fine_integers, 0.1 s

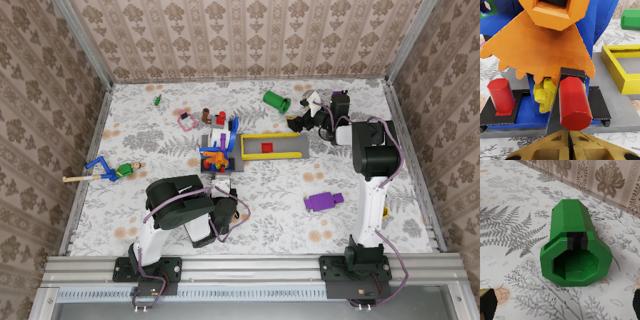R 545 -178 56, 63 71 -32, 75 -66 0, 87. L 282 86 43, 99 -1 -17, -2 -100 -1, 0. Camera -158 1 948, 49 3 -87, 0 -100 -3
54524,-17831,5633,-20271,-9147,-14609,8676,28236,8562,4316,23987,-249,20216,0

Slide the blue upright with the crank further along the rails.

54524,-17833,5625,-20294,-9135,-14583,8788,26828,9165,4811,24096,-77,20262,0
